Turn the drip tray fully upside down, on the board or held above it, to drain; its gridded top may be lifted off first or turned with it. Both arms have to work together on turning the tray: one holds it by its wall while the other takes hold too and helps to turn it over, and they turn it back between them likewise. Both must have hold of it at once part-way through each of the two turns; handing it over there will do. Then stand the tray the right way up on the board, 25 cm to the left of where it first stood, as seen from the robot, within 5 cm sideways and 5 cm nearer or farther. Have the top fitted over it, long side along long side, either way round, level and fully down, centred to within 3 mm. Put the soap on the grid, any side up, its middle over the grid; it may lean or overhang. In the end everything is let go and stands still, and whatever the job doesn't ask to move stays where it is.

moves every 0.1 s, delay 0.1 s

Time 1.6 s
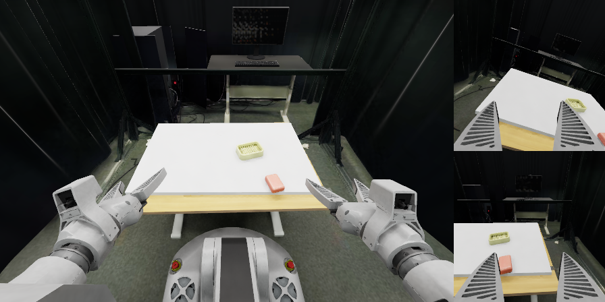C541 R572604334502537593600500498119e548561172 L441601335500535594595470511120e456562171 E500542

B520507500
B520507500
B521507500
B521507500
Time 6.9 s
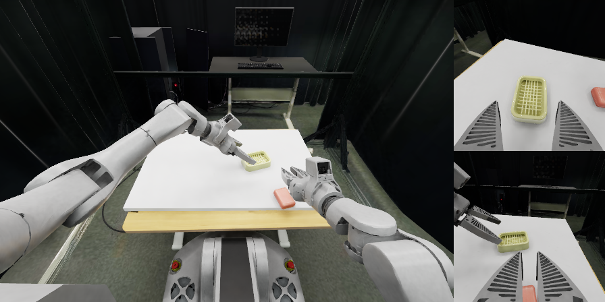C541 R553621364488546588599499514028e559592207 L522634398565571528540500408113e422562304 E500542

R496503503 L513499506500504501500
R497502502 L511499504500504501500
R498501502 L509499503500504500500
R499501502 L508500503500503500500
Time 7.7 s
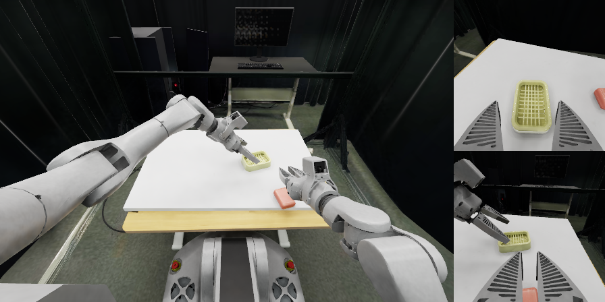C541 R552623365487547587599499515028e560593208 L527635401565573523533500406113e429557310 E500542

L505499500
L504499499
L503500498
L503500497
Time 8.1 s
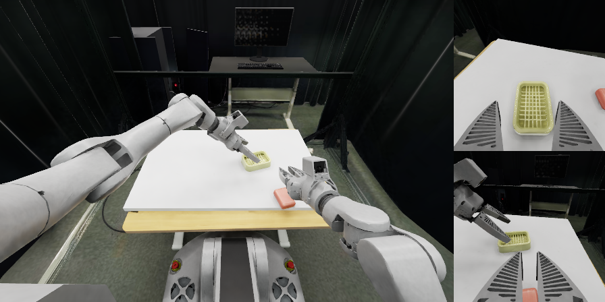C541 R552623365487547587599499515028e560593209 L528635402564573522533500405113e431555311 E500542

L503500497
L503500497
L503500498
L502500499
hold
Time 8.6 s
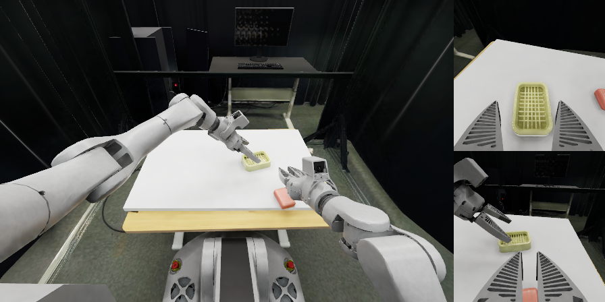C541 R551623365487547587599499515028e560593209 L528635402565573522532500405113e431555311 E500542

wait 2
L505506499
L510512499
L514517500
L515521501
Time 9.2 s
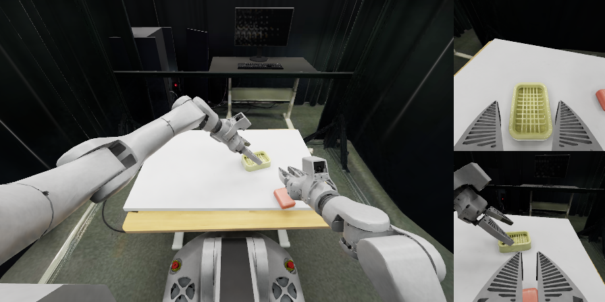C541 R551623365487547587599499515028e560593209 L531638401565573522531500405113e434556312 E500542

L516521502
L515519503
L509509504500501500495
L504501503500501500495
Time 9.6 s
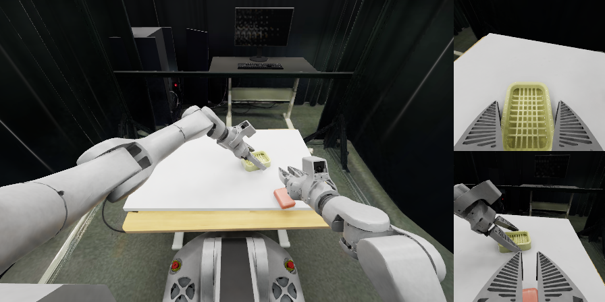C541 R551623365487547587599499515028e560593209 L536646402565573521531500405112e441556313 E500542

L501497502501500499492
L501498501500500500492
L499500501500499500492
L500500501500500500492
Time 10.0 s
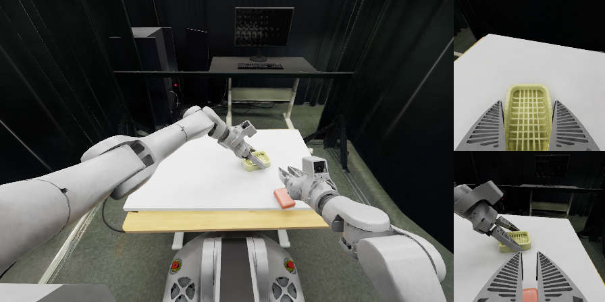C541 R551623365487547587599499515028e560593209 L537646402565573521531500405100e443555314 E500542

L499501501500500500495
L499500500500500500495
L500491500500500500506
L500483500
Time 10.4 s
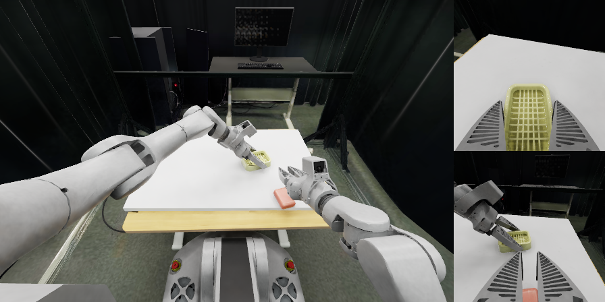C541 R551623365487547587599499515028e560593209 L537646402565573521531500405099e442555314 E500542

L499475500
L499469501
L500480501
L500492501
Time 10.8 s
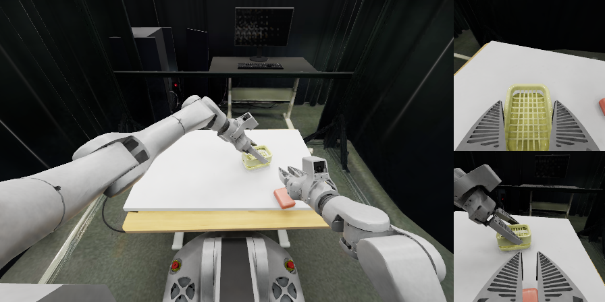C541 R551623365487547587599499515028e560593209 L537637402565573521531500405099e439554314 E500542

L500498499
L500498499
hold
hold
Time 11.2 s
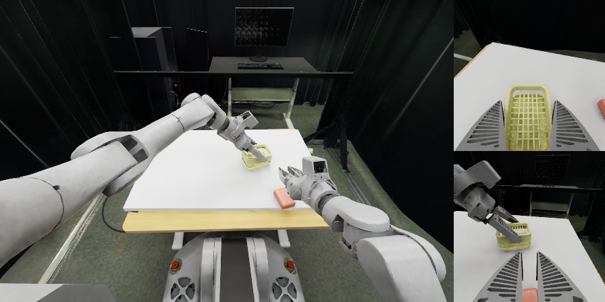C541 R551623365487547587599499515028e560593209 L537636402565573521531500405099e438554314 E500542

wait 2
R497501503 L491499499
R495503505499499500500 L482499497500498500500
R492504507 L471502494
R490506508498498500500 L465505492500498500500
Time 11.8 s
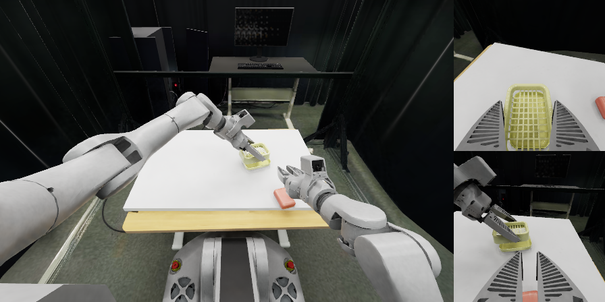C541 R550623367486547587599499516028e559594211 L532634402565573522532500405099e434555312 E500542

R491507509 L462505492500497500500
R489506509499499499500 L463506491
R490507509498499499500 L463506491499498501500
R492507509 L463504491499498501500
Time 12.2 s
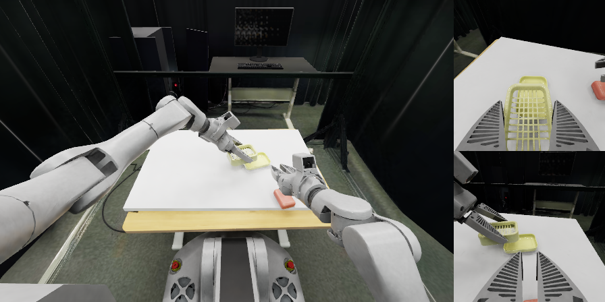C541 R545625370484548586598500518028e559596215 L518634399565572524535500406099e422558306 E500542

R491506509499499499500 L464504491499498501500
R491506509498498499500 L464505491499497500500
R492507509 L464504491
R490506509499498499500 L463506490499498501500
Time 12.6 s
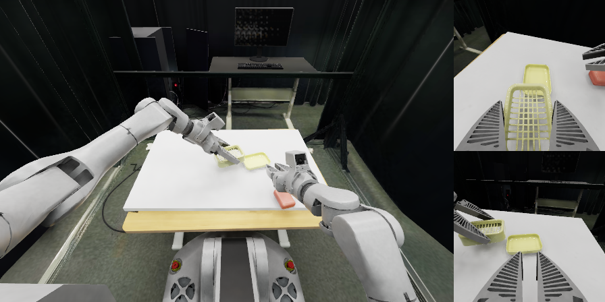C541 R541628374482550585598500520028e558598221 L504634397564573526538500407099e412559300 E500542

R490506509 L464504492
R491506509499499499500 L465503491500498500500
R491506509498499499500 L465503491e481502479
R491506509 L465505490500498501500
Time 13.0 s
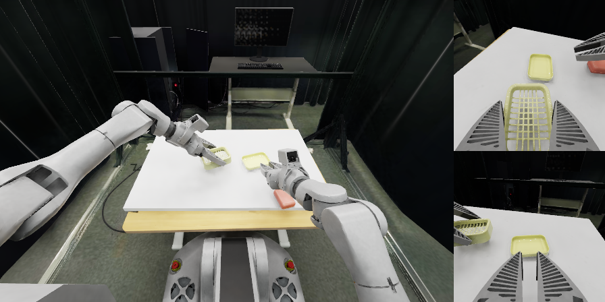C541 R536630378480551584597500523028e558599226 L490634394563573528541499409099e404558293 E500542

R491506510499499499500 L464506491
R492506510498499500500 L465504491500498501500
R491506509498498500500 L465503491500498500500
R488506508 L465504490499498500500
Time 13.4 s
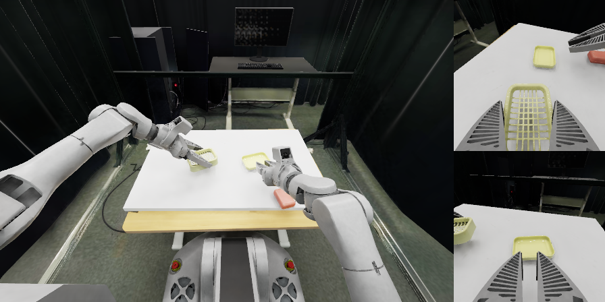C541 R533632382480553582597500524028e557600231 L475634391562573530544500410099e398557286 E500542

R488506508499498499500 L464505491
R489505509499498499500 L464504492500498501500
R490505510 L464504492500497500500
R490507509498499499500 L464504490
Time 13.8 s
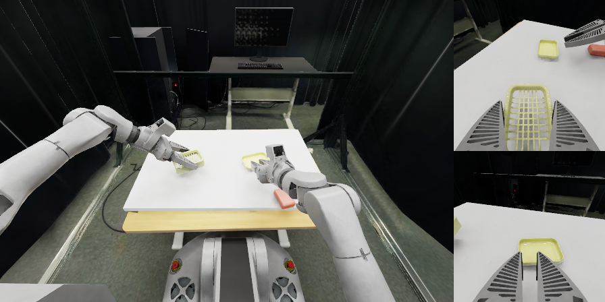C541 R528634386477554581596500527028e556600236 L461634389561573532546500411099e392555280 E500542

R491506510 L464506490499498501500
R491505509498499499500 L465506492
R495503505 L479506493
R495503505 L483510495500499500500
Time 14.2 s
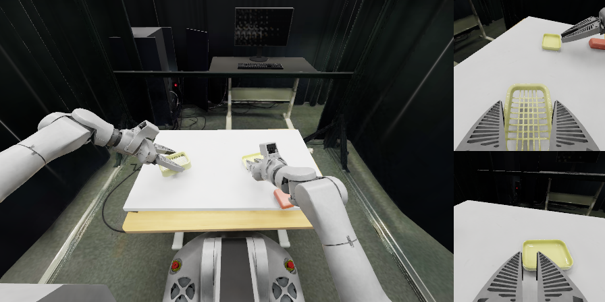C541 R524636389476556580596500529028e554600241 L448635386560573533548500412099e389552275 E500542

R493505505499499500500 L483513495
R494504505 L482514495500498500500
R496501503 L490509497
R495500503 L496511498e500497501
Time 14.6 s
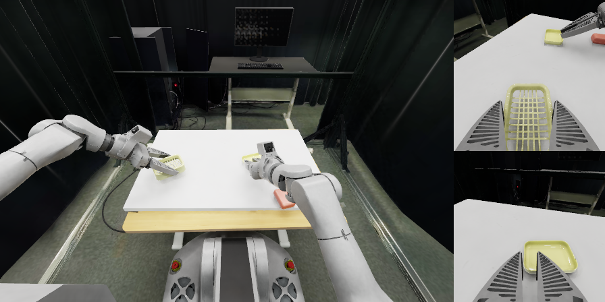C541 R522638391476557579596500529028e554600244 L442638384560573534550500413099e388552273 E500542

R495501503500499500500 L498512499e501498504
R496501503 L496508503
R496501502 L498507503
R496500502 L500507502
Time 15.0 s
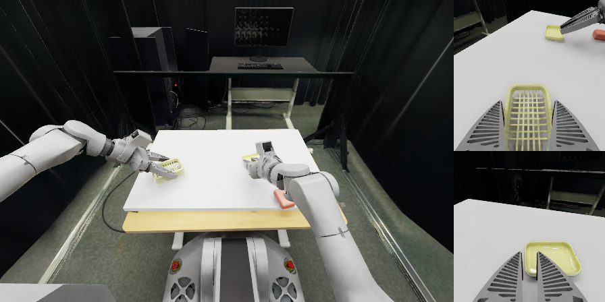C541 R521638392475557579595500530028e553600245 L441642383560573534550499413099e388552273 E500542

R497500501 L499507501
R497500501499499499500 L499507501
R496501501 L499508501
R497502501 L499508501
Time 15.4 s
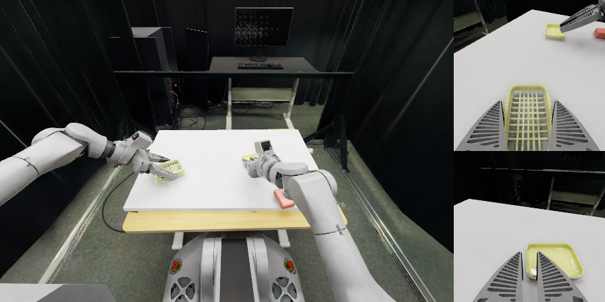C541 R520638393475557578595500531028e553600246 L441644384560573534550499414099e388552273 E500542

R498502499 L499505501
R499501499 L500503501
R499502499 L500502501
R499502498 L500502501
R499502498 L500502501
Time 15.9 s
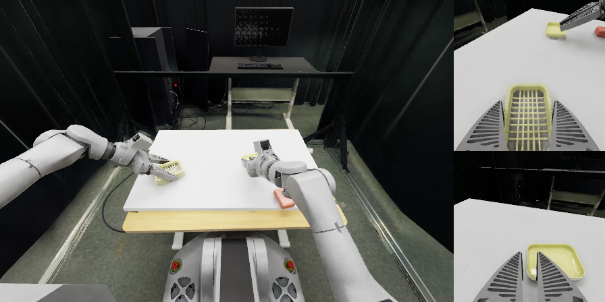C541 R520638393474557578595500531028e553600247 L441645384560573534550499414099e389553274 E500542

hold
hold
hold
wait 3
R499505503 L500500500500500500515
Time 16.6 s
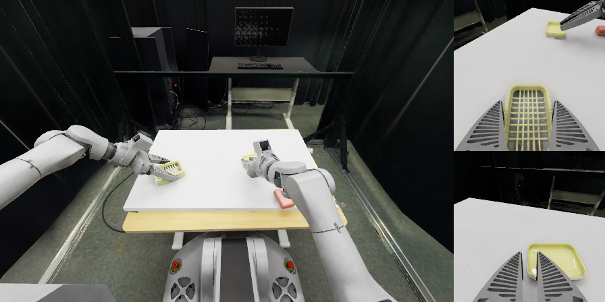C541 R520639393475557578595500531028e553600247 L441646384559573534550500413099e389553274 E500542

R497510507 L500500500500500500515
R496511511 L500500500500500500510
R496510512
R496510512 L500492500
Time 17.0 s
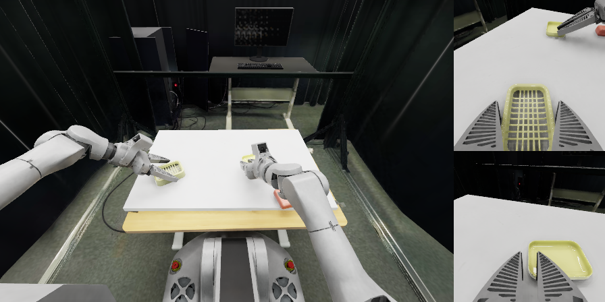C541 R518644395475558577595500531028e552600248 L441646384559573534550500414113e389553274 E500542

R496509512 L500484500
R498503508501500501494 L500474500
R499498505501500501494 L500470498
R500498503501500501488 L500470498501503501500
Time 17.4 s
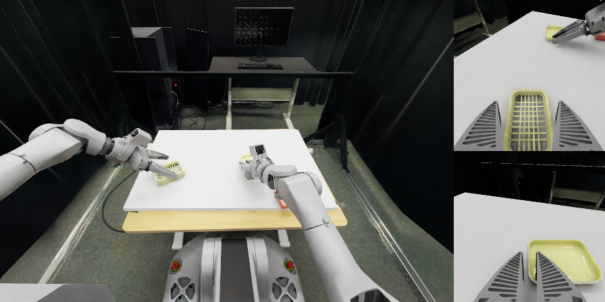C541 R517647398475558577595500531023e551600250 L441639384559573535550500414113e387551273 E500542

R500498503501500500489 L500472499503506502500
R500498502501500500491 L499478500506508503500
R500498502501500500494 L499483501508509504500
R501498501500500500495 L500487499507509504500e496487499
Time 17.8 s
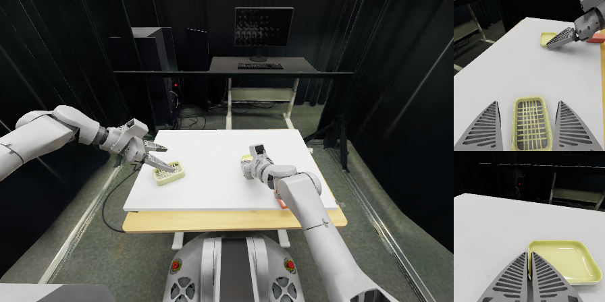C541 R517647398475557578595500531004e551600250 L441630384559573534543507410113e385546272 E500542

L501488498507510504500e497487500
R501490501 L499484502508509504500
R500483501 L499487501507509504500
R500486501501500501504 L500492498504506503500
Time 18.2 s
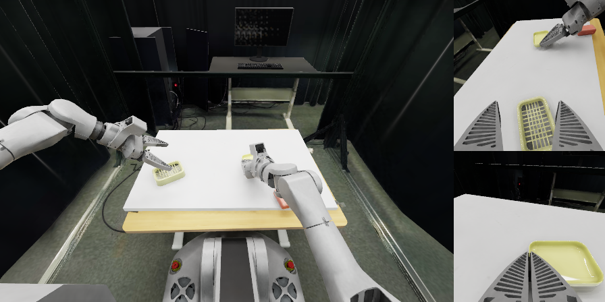C541 R517645398475558578595500531001e551599251 L441626384559573534530519406113e384543272 E500542

R499488500 L499494499503503502500
R499489499 L500495499502503502500
R499491498 L500497499502503501500
R499491499 L500496499502503501500
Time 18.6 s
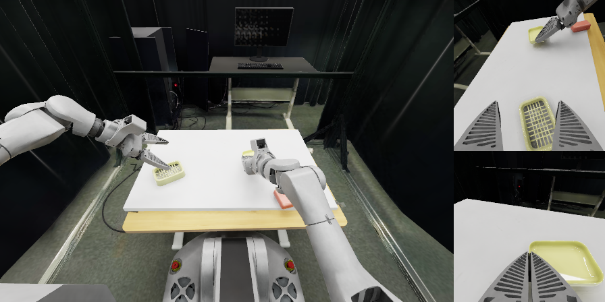C541 R518640399475557578595500531001e551599251 L441624384559573533524523406113e384542271 E500542

R499492500 L499497499
R499493500 L499497499501502501500
R499493500 L500497499
R499493500 L499497499501502501500
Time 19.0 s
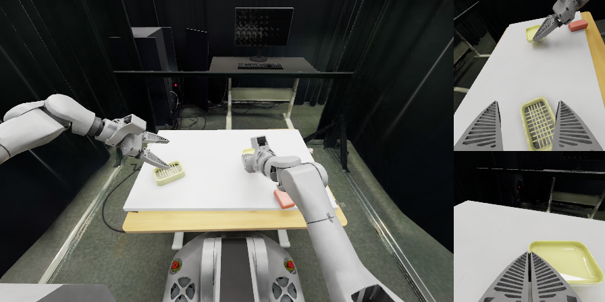C541 R518637398475557578595500531001e551599252 L441623384559573533521526406113e384541272 E500542

R499494500 L499498499
R499496499 L499498499
R499497499 Le499494501
Le499494501
